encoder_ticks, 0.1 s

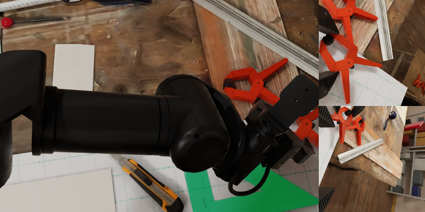R joints 42 -6 -62 -140 -15 39 69, 271 -440 192, 76 33 -55, 38 -92 -2, 108. L joints 103 172 72 -99 105 26 43, 325 -224 60, 29 -48 -82, -85 -53 1, 74. Camera 141 50 814, 34 -6 -94, -17 -99 0
2522,1974,1345,456,1878,2492,2834,108,3221,4009,2865,924,3240,2346,2533,74

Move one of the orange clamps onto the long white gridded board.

2522,1974,1345,456,1878,2492,2834,108,3230,4022,2884,944,3224,2393,2507,57
